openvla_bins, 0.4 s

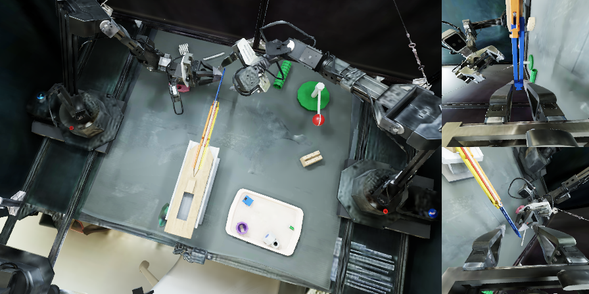R 18 -204 837, -74 18 65, -53 -75 -40, 61. L -5 -227 909, 96 26 -7, 0 26 96, 20. Camera 936, 0 -25 -97

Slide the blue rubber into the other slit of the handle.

128 128 128 128 128 128 255 128 127 126 130 129 127 0
